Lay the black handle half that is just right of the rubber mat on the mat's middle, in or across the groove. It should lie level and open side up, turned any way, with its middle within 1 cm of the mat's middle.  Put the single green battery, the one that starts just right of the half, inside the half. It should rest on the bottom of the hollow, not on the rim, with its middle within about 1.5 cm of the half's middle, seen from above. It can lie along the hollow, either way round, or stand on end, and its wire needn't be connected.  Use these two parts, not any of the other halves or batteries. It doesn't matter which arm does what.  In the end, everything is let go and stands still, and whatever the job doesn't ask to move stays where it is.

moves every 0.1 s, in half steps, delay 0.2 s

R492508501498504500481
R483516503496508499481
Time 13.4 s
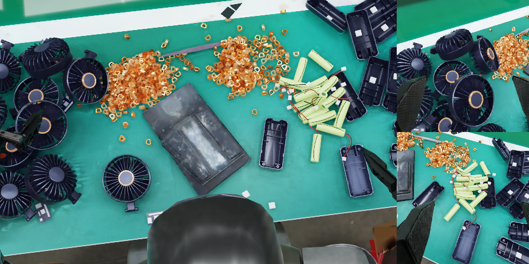C578 R573677283461557572589505544082e578671218 L432682300523561576597493476082e431671229

R475524502494512499489
R473524501494512499500
R474526500494512499500
R474526500494510497500e493512505
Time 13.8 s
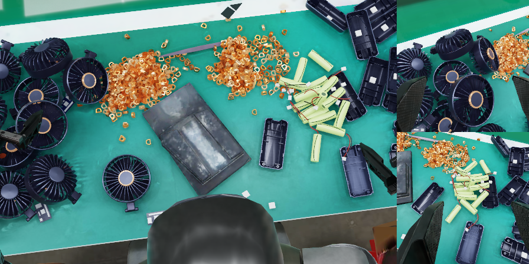C578 R570679283465559573592506539064e577672219 L432682300523561576597493476082e431671229

R474526500492510497500e495510505
R471526501492510499500
R472528499492512501500
R468526498494510499500
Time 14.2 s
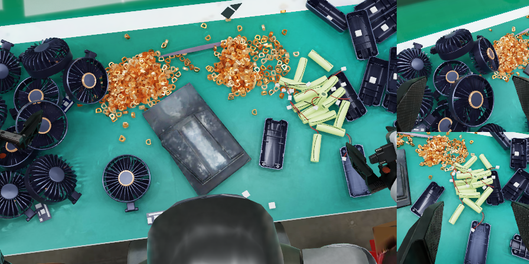C578 R567683284472561574595506531064e575675220 L432682300523561576597493476082e431671229

R472518497496504499500
R472518497496504497500
R474522500494506497500
R464524500494508499500
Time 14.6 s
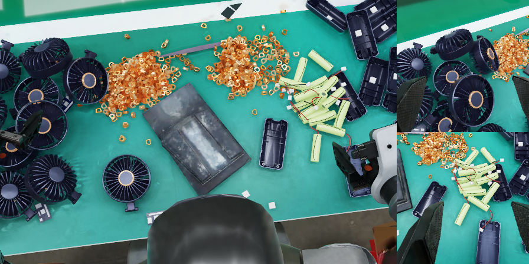C578 R563687284478564574597506524064e575677222 L432682300523561576597493476082e431671229

R465526500493508503500
R464524498493510503500e507484481
R467524500493510503500e512476478
R469518501496506501500
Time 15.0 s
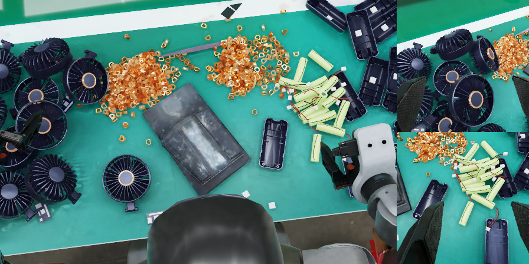C578 R559691284484566573598504518064e574677222 L432682300523561576597493476082e431671229

R469516505499506504500
R471518503498508502500
R467522502496510501500e503500509
R465522500494510501500e502502511
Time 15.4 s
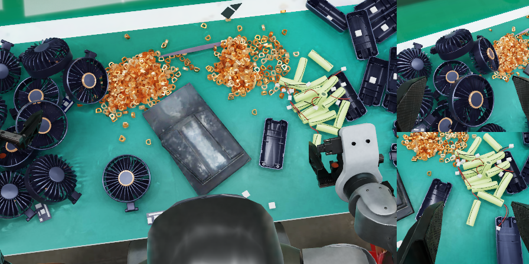C578 R555695284488568572599505512064e575675220 L432682300523561576597493476082e431671229

R465524500494510501500
R468524498496512501500
R472520497496508501500
R476518498496508499500
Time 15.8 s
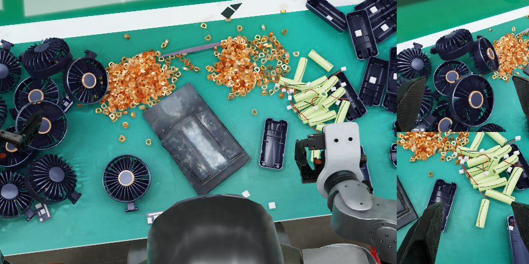C578 R550699285494571570600506503064e574678223 L432682300523561576597493476082e431671229

R477518502496508497500
R475520502496510499500
R478520500496510497500
R480518499496508497500e484514509
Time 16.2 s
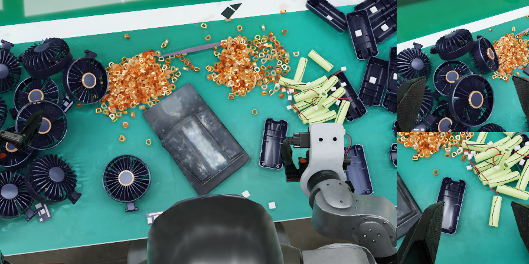C578 R546702285497572569600505498064e571681225 L432682300523561576597493476082e431671229

R480516501498506498500e486512510
R482514501498506498500
R484510501498506500500
R484508501
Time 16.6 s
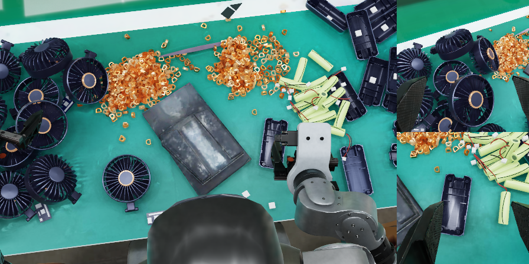C578 R543705285503574567600504492064e567684227 L432682300523561576597493476082e431671229

R488504500500502500500
R487504502500504500500
R487504502
R486504502500502500500
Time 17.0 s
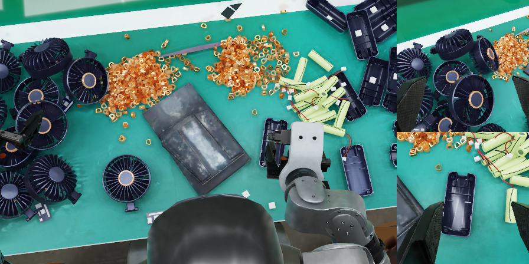C578 R542707285504575566599504489064e565686228 L432682300523561576597493476082e431671229

R487504502500502500500
R486504502500504500500
R486504502
R486504502
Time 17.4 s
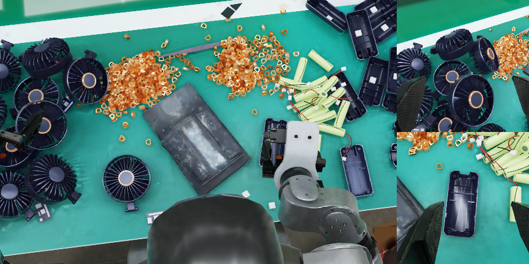C578 R540708285506576565599503487064e563687228 L432682300523561576597493476082e431671229

R487502502502502500500
R486502502
R485502504502504500500
R485502504
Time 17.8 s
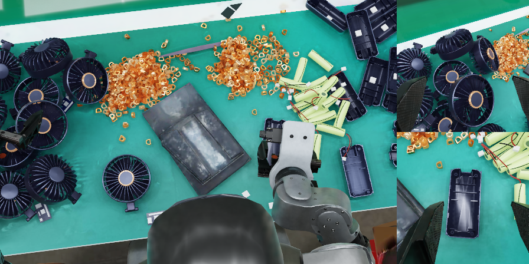C578 R539710285508577564599503484064e560688228 L432682300523561576597493476082e431671229

R487502504500502500500
R489498502
R490496500
R490496498
